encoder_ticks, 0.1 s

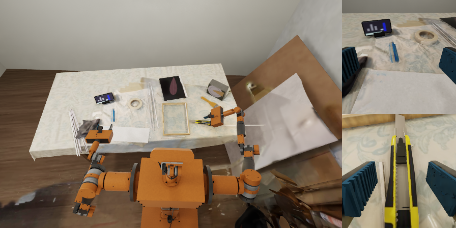R joints 148 -68 -112 -34 74 91 -91, 605 -280 44, 7 69 -72, 99 -10 0, 53. L joints -66 -67 89 -143 1 53 -26, 445 498 186, 92 2 -39, 3 -100 2, 88. Camera -180 4 1348, 54 1 -84, 3 -100 1
3731,1278,779,1656,2893,3081,1016,53,1302,1290,3066,417,2063,2647,1755,88

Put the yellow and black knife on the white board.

3728,1277,780,1656,2893,3077,1012,52,1308,1287,3065,421,2063,2637,1758,88
